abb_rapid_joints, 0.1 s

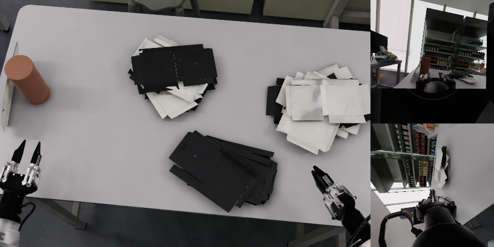R joints -113 23 48 106 142 -20 -18, 448 -323 119, 80 57 -21, -17 -12 -98, 25. L joints 108 -48 -37 -112 -46 -23 -7, 427 368 99, 100 -4 -5, -3 -99 16, 39. Camera 141 -54 1117, 36 5 -93, 14 -99 0
T_ROB_R: MoveAbsJ [-113.3,22.8,48.4,106.0,142.4,-20.1,-18.2], vmax, fine, tool0;
T_ROB_R: g_MoveTo 24.8;
T_ROB_L: MoveAbsJ [107.8,-48.0,-36.5,-112.1,-46.4,-23.1,-6.8], vmax, fine, tool0;
T_ROB_L: g_MoveTo 39.3;

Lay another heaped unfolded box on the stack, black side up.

T_ROB_R: g_MoveTo 24.1;
T_ROB_L: MoveAbsJ [109.6,-46.0,-40.1,-112.1,-43.4,-19.5,-11.2], vmax, fine, tool0;
T_ROB_L: g_MoveTo 39.9;
